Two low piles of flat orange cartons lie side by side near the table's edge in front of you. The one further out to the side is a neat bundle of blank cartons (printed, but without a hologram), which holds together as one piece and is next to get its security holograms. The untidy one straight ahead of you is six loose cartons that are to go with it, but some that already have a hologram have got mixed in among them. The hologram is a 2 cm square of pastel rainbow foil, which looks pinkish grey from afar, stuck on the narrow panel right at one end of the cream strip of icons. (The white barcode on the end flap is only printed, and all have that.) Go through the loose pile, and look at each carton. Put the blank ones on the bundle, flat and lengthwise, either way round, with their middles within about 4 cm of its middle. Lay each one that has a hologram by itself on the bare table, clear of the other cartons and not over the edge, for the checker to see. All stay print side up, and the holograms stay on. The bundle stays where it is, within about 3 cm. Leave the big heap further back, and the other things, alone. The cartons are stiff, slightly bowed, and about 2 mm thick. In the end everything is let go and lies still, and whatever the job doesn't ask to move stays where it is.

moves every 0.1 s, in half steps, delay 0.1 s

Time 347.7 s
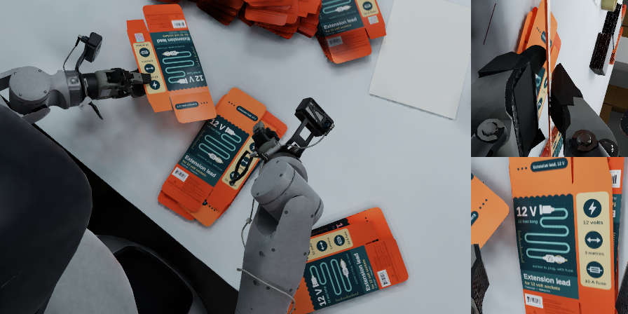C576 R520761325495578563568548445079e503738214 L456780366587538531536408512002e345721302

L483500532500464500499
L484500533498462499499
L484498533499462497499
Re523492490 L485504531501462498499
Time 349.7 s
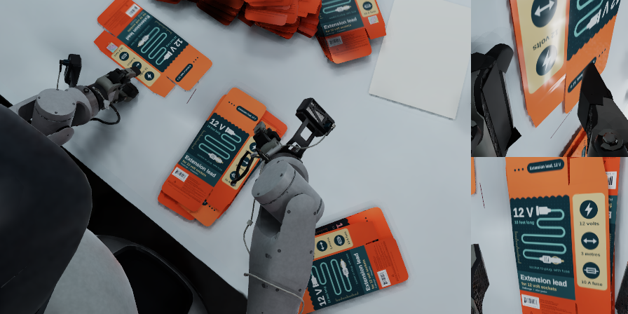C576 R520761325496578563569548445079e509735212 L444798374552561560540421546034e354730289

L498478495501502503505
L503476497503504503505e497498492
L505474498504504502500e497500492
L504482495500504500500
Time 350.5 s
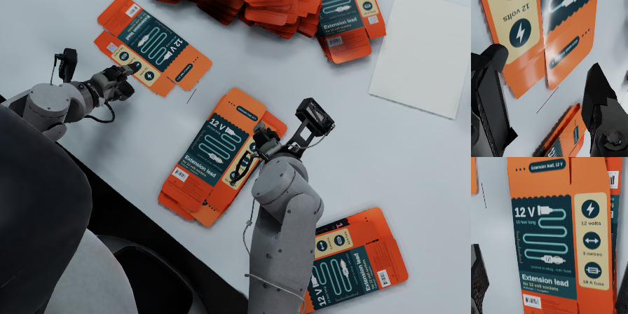C576 R520761325496578563568548445079e510735212 L444790372553562558544422545039e351729288

L503486499
L501494498
hold
hold
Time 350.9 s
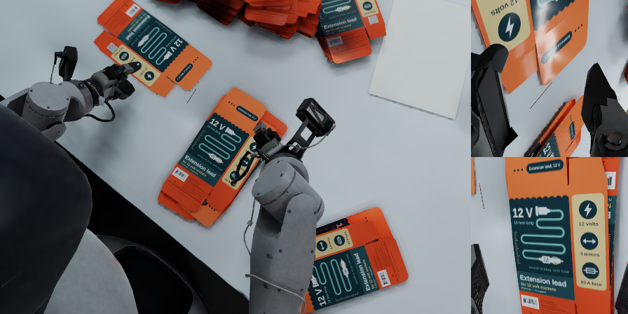C576 R520761325496578563569548445079e510735211 L445788372553562558544422544039e350728288

hold
L519488491506516507510
L538476481510530513510
L550470479510536513516
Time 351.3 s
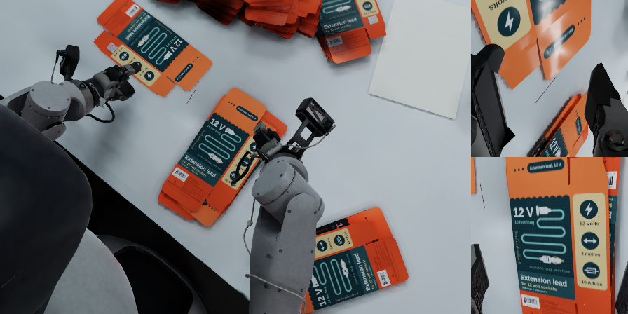C576 R520761325496578563569548445079e510735211 L447787371555563555550422539045e350727290

L552472478510536513512
L551474480512534513516
L552474478513534512511
L550472477513536512518
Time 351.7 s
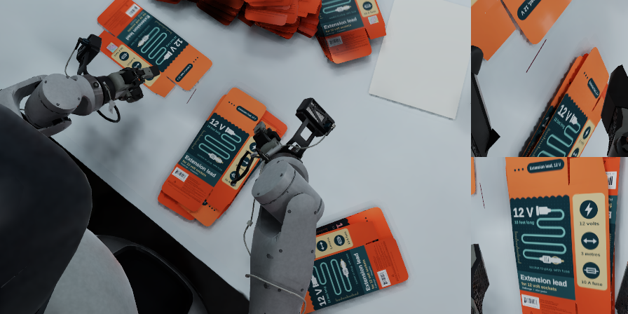C576 R520761325496578563569548445079e510735211 L457782366561565545565426519065e349725301

L550472477512536513513
L552470478512534513507e521490550
L552466478510534513500e525488549
L551464480510536513500
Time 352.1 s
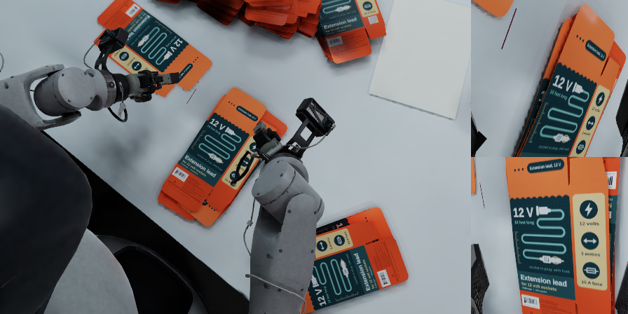C576 R520761325496578563569548445079e510735211 L465777362564568536573432498079e351722310

L551462482513536512500
L549462481513534512500
L550464479512534513500
L551462480512534513500
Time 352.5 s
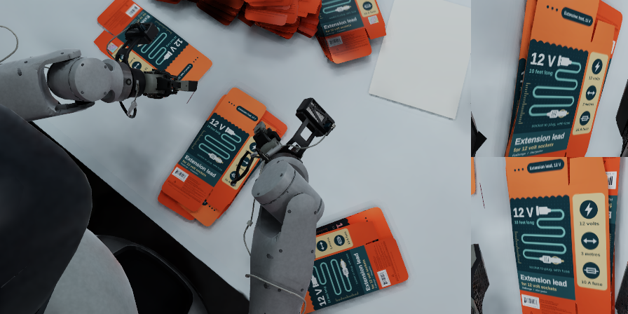C576 R520761325496578563569548445079e510735211 L476770356565572522575441472079e358717323

L548462483512534513500
L545464484513534512500
L545466486513532512500
L527480492506518507500
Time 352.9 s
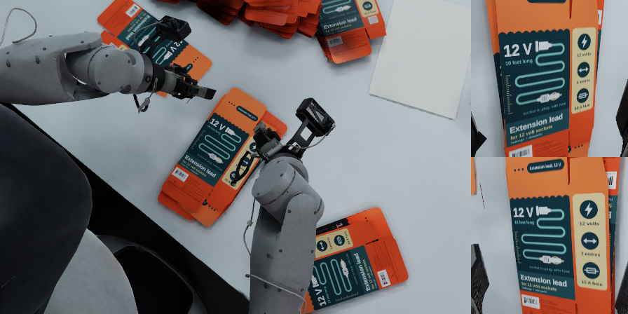C576 R520761325496578563569548445079e510735211 L485763352562577512571451449079e366712333

L512492498
hold
hold
hold
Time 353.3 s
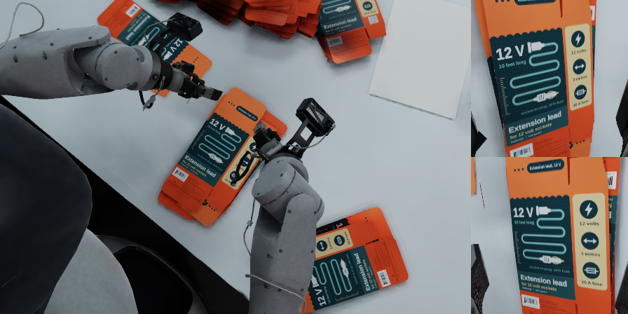C576 R520761325496578563569548445079e510735211 L488761351562578511569453445079e370711335

R498514488501494509495 L490528492504500512485
R497528477501488518495 L483550484505498524485
R505538467500490522490 L479562476506500528469
R503538467500490522493 L481564479507500531476
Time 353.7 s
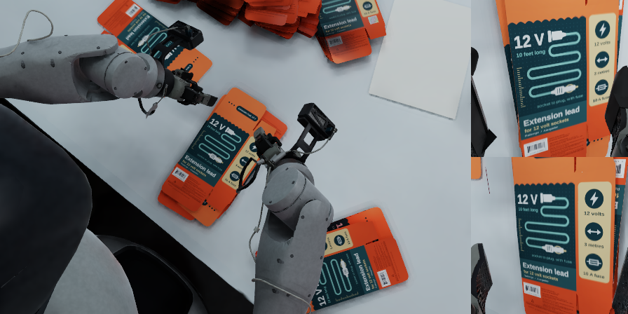C576 R519764322485576563568554450074e510735209 L485768349552584513574463445062e373711336

R504530474499492517500 L485550483505500524487
R504530474499490517492 L486548481506502522476
R502530473501488520492e518492483 L479558483506500528478
R504530476498492514495e519490484 L483550482503500523487e536514491
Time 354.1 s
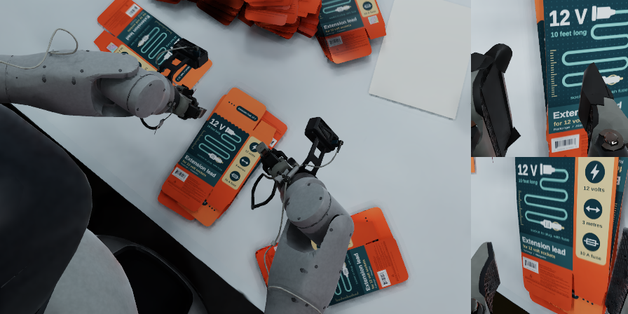C576 R518769317469572562563564457064e510735206 L480780346535592517580480444030e380711336

R507528477497492512488 L488548487506500522476e535520484
R500526478500490515489 L484562481505498524478
R505524478501492513493 L488556478502500520490
R503526477500492515500 L498558480499498513500
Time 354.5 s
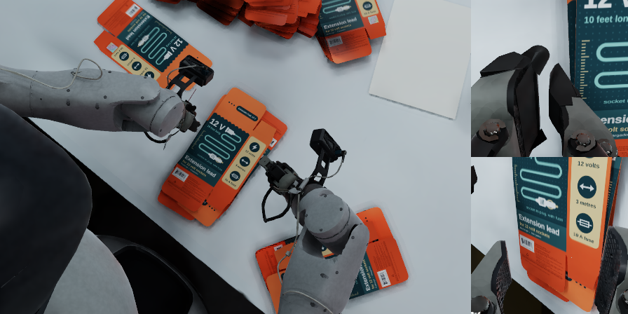C576 R519775313457568559559571461052e513734204 L477791343519596521582497443000e387716332

R500530474499490519500e522488498 L506562490
R502532473499488519491e528484501 L506548490e514532460
R507532473500488515491 L503530493e508528464
R503528477499490517494 L510512491
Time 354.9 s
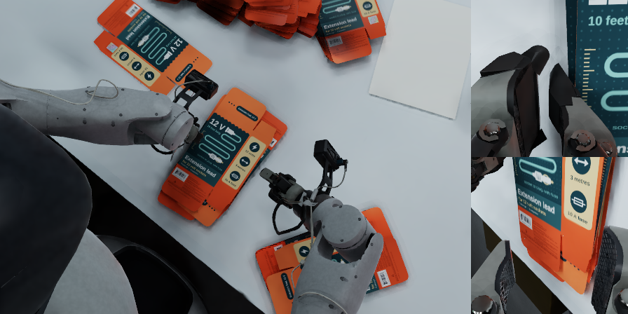C576 R518780308444561556552579466045e516732204 L478801341515596522582500443000e391722326

R502526479499492517500 L511506489
R500524485501492513493e521486513 L518498488
R497524486499492513493e525484513 L521498485
R502526484499492508495 L524496484e522516472
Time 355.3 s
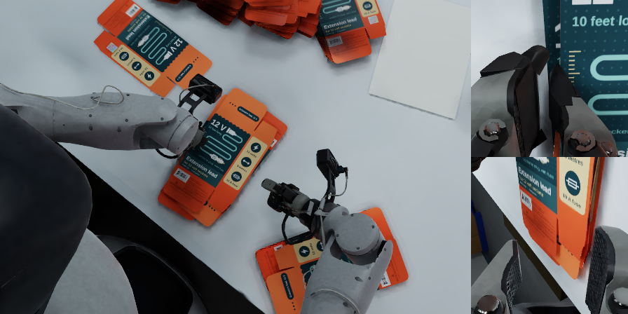C576 R518785304434554553545584470040e518731207 L480802339515597521583500444000e393723324

R501524487499494508500 L522496483e522518468
R496522494499496508500 L522498479
R494520498500496506500 L523498481
R494518500e515488511 L524498484
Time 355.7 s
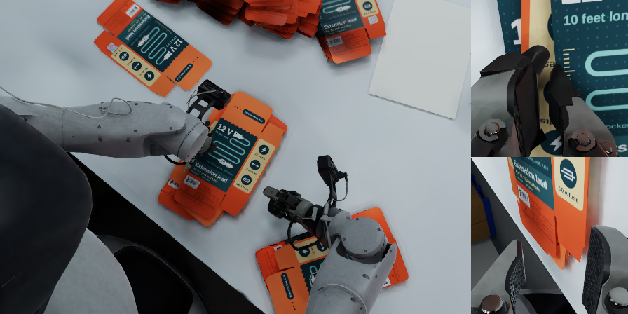C576 R518790301429550549541586471035e521729211 L485802335515597521583500444000e398726319

R493516501e517488507 L523498486e522510472
R500514496 L515498491e515514469
R500510500 L510500487
R497508501 L509500489
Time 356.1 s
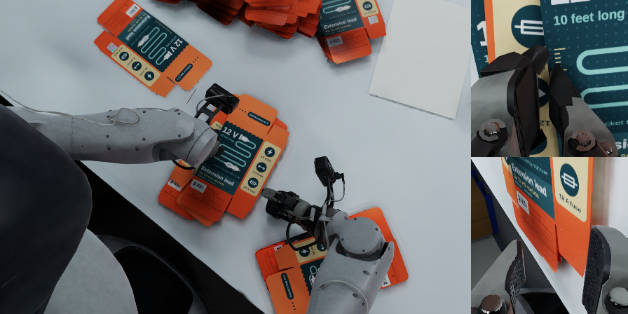C576 R517793301428550548540587471035e522728212 L489801332515596522583500444000e402727315

R495508502 L511500489
R495508502e511492505 L509500493e512508477
R495508502e513490505 L503496497e505510476
R499512497 L497492497
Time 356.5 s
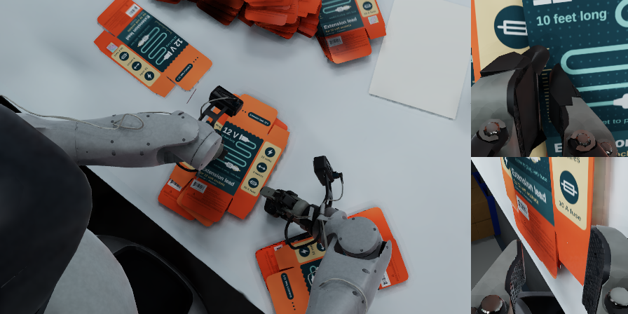C576 R517794302428549549540587472035e523727213 L491801331515596522582500443000e403728312

R500510500 L497488503
R497506501 L498492506
R497502501 L500496504e501504492
L501498503e502504490
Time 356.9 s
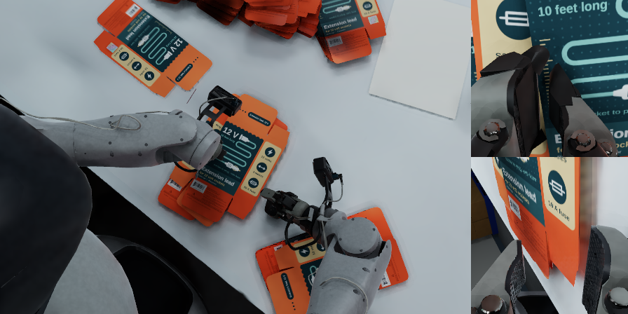C576 R517796302428549549540587471035e524726214 L490799331515597522583500444000e403729311

hold
R497500501
R496500500
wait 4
R498502510499498497500 L492502494
R497504518496498494500 L482506491
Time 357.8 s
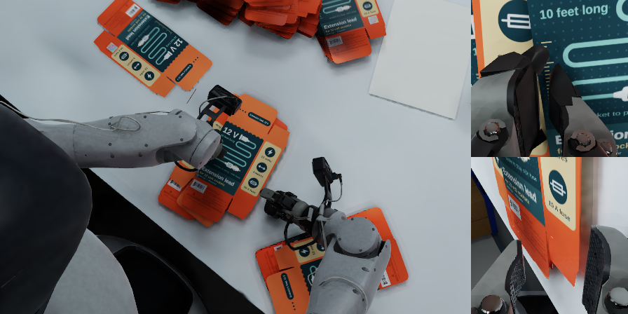C576 R517796302428549548540587472035e523726214 L490799331515597522583500444000e403729310

R496502526496498494500 L474510489
R495502524497496492500 L473512487e478516476
R496510516498498495500 L484512491e489514469
R497514507 L495514491
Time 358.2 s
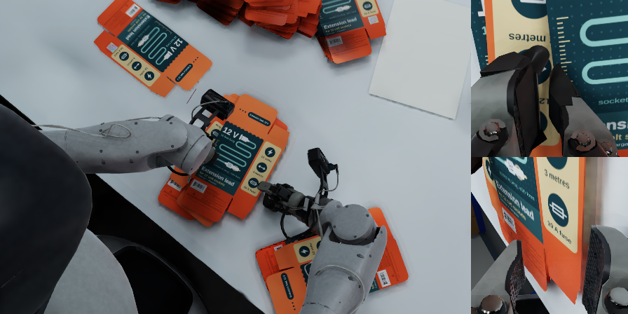C576 R516797306429554545546584470035e523726218 L486801329515596522583500444000e399731308

R497512503 L506510496
R496504505 L508508497
R496498505e509492499 L509504495e514506476
R494498504e512492498 L509502495e514506471
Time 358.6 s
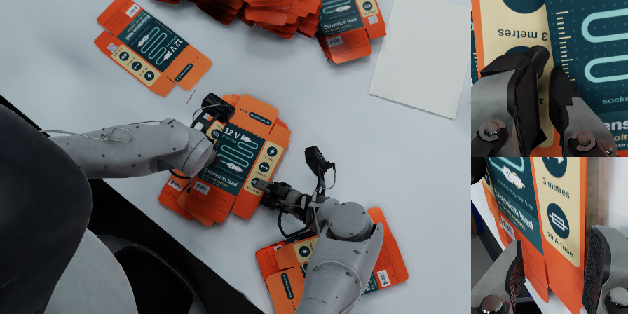C576 R515799307430555545546584470035e523726220 L487802328515596522583500444000e400732305

R495496502 L507504488
R494494504 L508504490
R499496502500500500489 L503504497
R506500496500500500489
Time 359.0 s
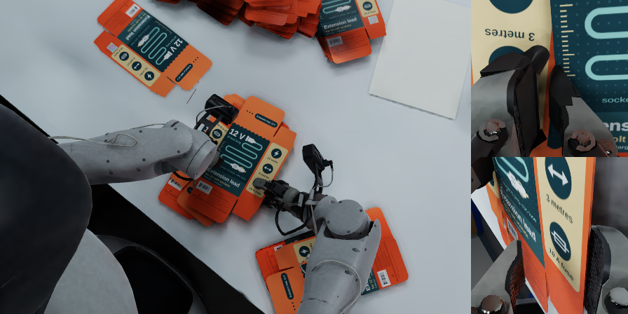C576 R513798308430555545546584470033e524725219 L489802327515596522583500444000e402733301

R509502495500500500481 Le505504478
R511502494498502499486 Le506506474
R511500494499502502480 L496504494
R511498494501500503486 L496502498
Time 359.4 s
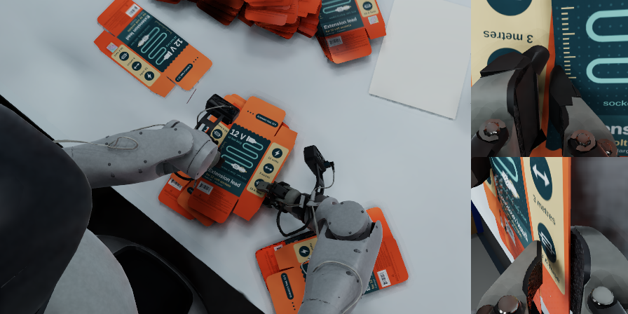C576 R514798307429555545546584470012e524725219 L489802327515596522583499444000e402734299

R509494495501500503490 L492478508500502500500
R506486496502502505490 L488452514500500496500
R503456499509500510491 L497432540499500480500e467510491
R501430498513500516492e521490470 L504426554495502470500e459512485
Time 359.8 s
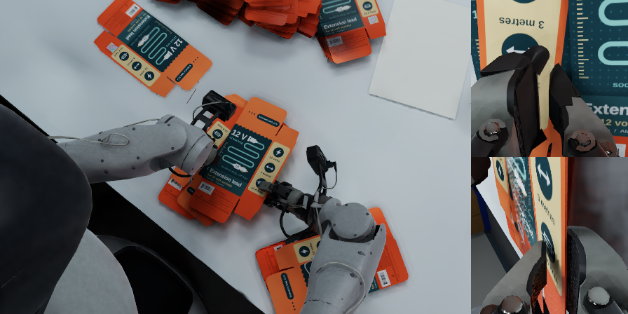C576 R515796307428552546543586472009e524725219 L488798327516597520583498444000e400734301

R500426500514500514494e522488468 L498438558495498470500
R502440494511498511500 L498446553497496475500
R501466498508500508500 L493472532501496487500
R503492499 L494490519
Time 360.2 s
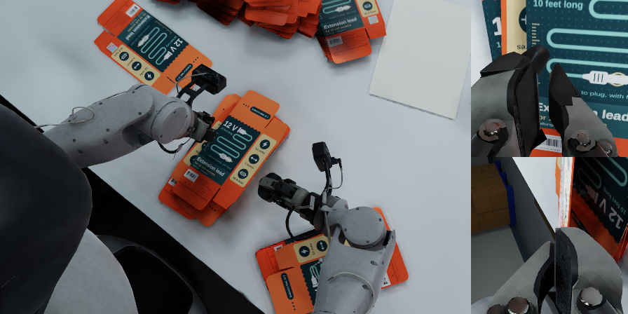C576 R514782307422538550533592481000e527723214 L489785336536592515580478443000e393735300

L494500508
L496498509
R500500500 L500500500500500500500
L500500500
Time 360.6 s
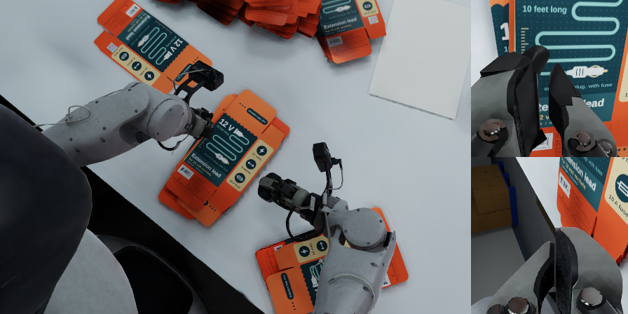C576 R514781307422538551533593481000e527723213 L488784337537592516580478444000e392735300

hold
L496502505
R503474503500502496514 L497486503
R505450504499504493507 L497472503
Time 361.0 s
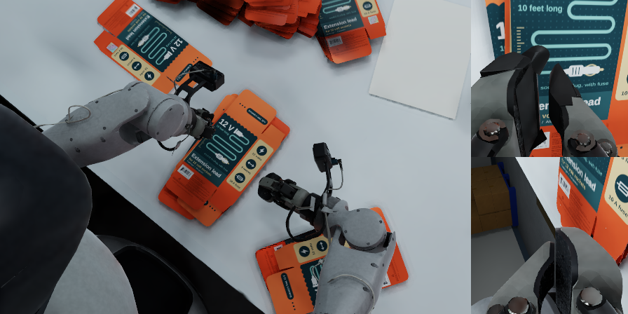C576 R514781307423538551533593481000e527723213 L489784337537592515579477444000e392735299

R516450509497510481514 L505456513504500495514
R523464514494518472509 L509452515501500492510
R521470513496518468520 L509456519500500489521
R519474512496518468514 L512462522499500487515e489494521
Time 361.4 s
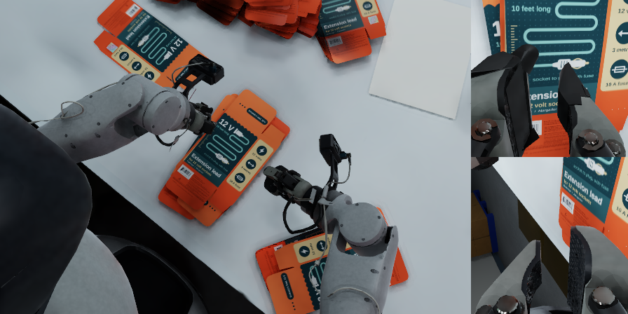C576 R517772310435551557544586474018e532720204 L490776337540590515578474443013e392735301

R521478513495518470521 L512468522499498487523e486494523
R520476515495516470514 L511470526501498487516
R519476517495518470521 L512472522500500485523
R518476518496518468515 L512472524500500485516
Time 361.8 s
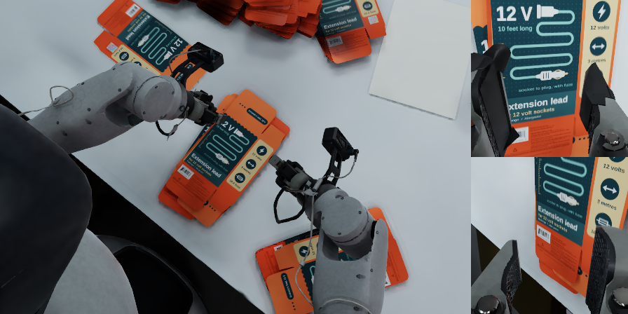C576 R523768314458566562558573462043e534717198 L493769341549586513575465444040e391734304

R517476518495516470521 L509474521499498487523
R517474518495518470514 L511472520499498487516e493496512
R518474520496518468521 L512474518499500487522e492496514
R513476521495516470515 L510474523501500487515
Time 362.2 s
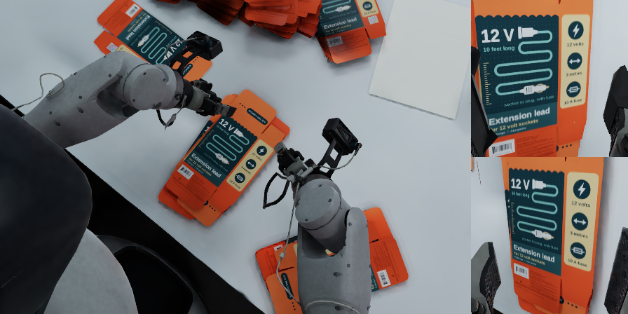C576 R528764317484576563566556449068e535716199 L496764344558581511571457445068e390734305

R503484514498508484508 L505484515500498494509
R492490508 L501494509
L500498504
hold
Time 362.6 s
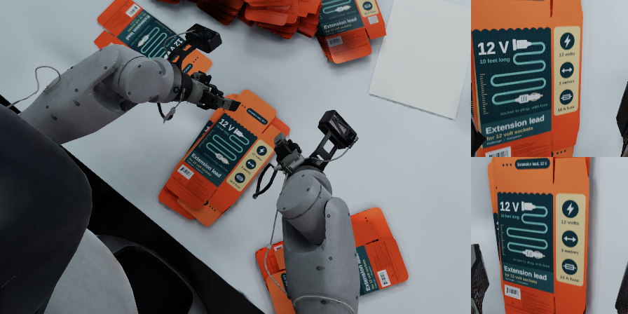C576 R529761319496578563568548445079e535715201 L496762346561578512570454445080e389733306

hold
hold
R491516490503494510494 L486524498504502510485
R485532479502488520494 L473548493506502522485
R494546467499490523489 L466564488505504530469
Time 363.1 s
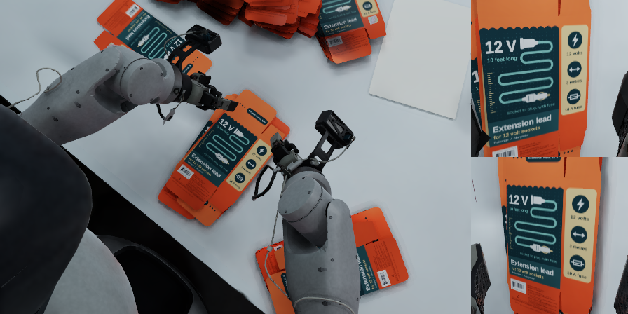C576 R527762318489576564568553449076e535716200 L495765346557581513572459444071e389733306

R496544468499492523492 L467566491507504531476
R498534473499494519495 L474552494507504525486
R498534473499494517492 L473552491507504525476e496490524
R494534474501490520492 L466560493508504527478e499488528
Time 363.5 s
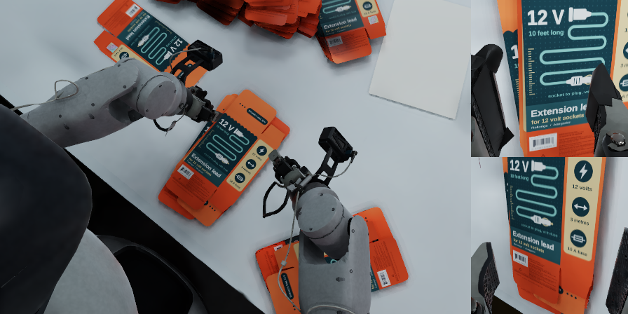C576 R525769314474573563563562454067e534716196 L489775344542589515576474441044e389732309

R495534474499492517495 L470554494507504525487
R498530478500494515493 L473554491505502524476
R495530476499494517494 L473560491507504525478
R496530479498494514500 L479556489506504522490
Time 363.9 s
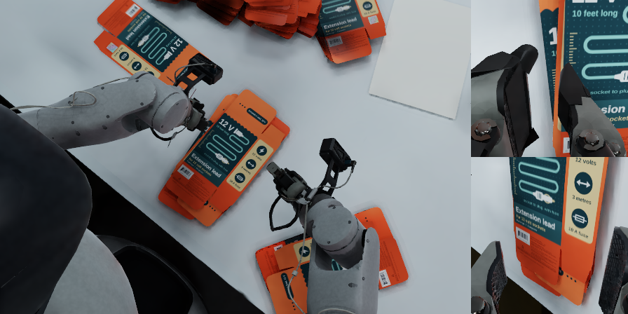C576 R523775309459568561557571460056e533717195 L482788343524595520579493439005e391731312

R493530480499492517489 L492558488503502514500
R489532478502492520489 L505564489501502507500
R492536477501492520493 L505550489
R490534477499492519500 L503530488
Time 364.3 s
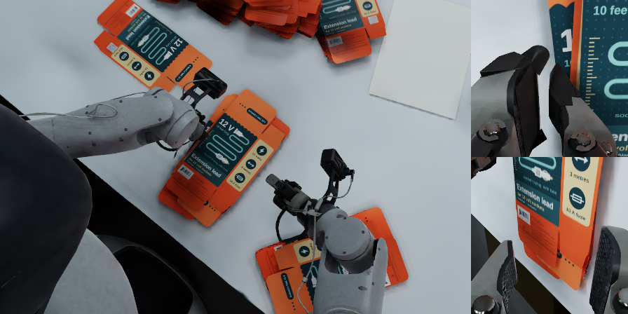C576 R521780304447561559550579464044e532719195 L481799341516596522578501437000e394731310

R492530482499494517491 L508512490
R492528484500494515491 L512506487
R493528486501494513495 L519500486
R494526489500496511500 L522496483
